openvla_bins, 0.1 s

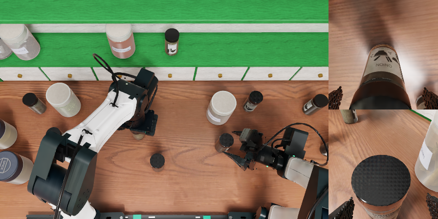R 208 105 861, -79 -27 55, 47 -85 25, 71. L -86 60 866, -1 38 93, 98 17 -6, 77. Camera 906, 0 -36 -93

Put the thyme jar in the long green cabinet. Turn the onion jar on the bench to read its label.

126 127 129 128 128 128 180 128 128 128 128 128 128 189
